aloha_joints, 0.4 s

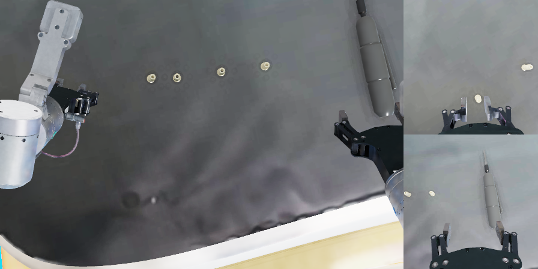R joints -8 20 0 -127 28 61 -10, 466 -232 928, 82 10 -56, 14 -99 2, 71. L joints -30 31 32 -99 -76 67 47, 532 197 876, 58 -7 -81, -23 -97 -9, 28. Camera 169 4 1776, 31 0 -95, -1 -100 0
[-0.522, 0.548, 0.558, -1.734, -1.335, 1.166, 0.819, 0.39, -0.133, 0.350, -0.005, -2.214, 0.497, 1.058, -0.183, 1.00]

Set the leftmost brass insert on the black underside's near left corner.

[-0.667, 0.569, 0.704, -1.653, -1.654, 1.182, 1.053, 0.39, -0.133, 0.350, -0.005, -2.214, 0.497, 1.058, -0.183, 1.00]
